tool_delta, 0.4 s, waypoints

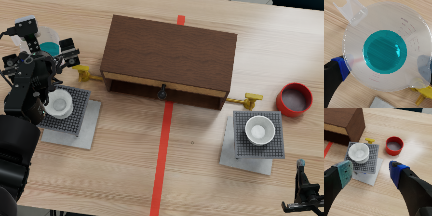R 261 648 119, -9 51 86, 99 0 11, 47. L -278 825 405, -20 78 59, 95 1 31, 85. Camera 899, 0 95 31, 100 0 0

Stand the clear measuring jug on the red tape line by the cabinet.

R500500500500500500501 L512502494500504501459
